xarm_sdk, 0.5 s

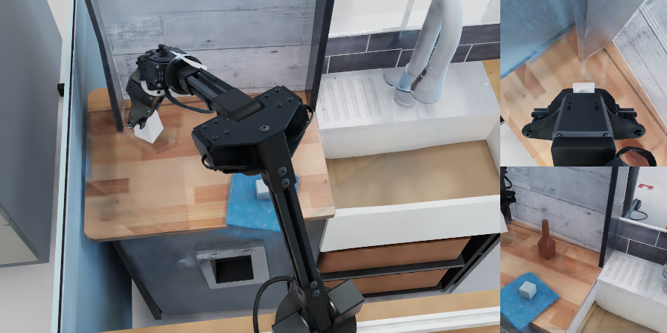R 353 219 89, 17 30 -94, 84 -54 -2, 27. Camera -190 93 849, 50 -3 -87, -6 -100 0
arm.set_servo_cartesian([352.8, 218.9, 89.2, -178.9, -20.3, 57.2])
arm.set_gripper_position(415)

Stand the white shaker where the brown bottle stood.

arm.set_servo_cartesian([304.5, 89.4, 92.1, -179.2, -20.9, 45.4])
arm.set_gripper_position(222)
